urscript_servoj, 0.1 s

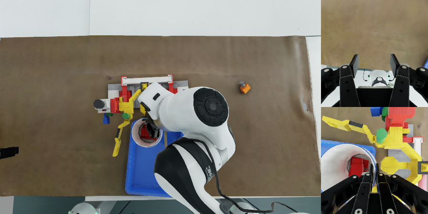R joints 3 11 35 -99 15 123 -60, 491 55 250, -2 42 -91, 100 4 0, 7. L joints -38 -37 31 -125 19 92 -14, 388 484 308, 0 1 -100, 9 -100 -1, 58. Camera 459 2 858, 12 0 -99, -1 -100 0
servoj([0.0583, 0.1855, 0.6189, -1.7347, 0.2610, 2.1509, -1.0428]) # right
rq_move(235) # right
servoj([-0.6671, -0.6532, 0.5495, -2.1776, 0.3329, 1.6122, -0.2457]) # left
rq_move(85) # left

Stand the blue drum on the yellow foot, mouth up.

servoj([0.0676, 0.2326, 0.6111, -1.6828, 0.2365, 2.1411, -1.0389]) # right
rq_move(255) # right
rq_move(84) # left
